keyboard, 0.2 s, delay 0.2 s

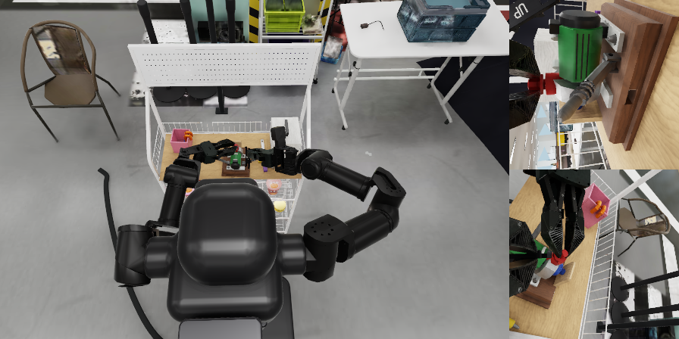R 2 1086 712, -60 57 56, 80 33 51, 5. L -69 1137 774, 80 34 50, -52 -2 85, 11. Camera 1268, 2 87 50, 100 -2 0

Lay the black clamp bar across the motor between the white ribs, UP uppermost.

R> x5 L> d1 r1 z25
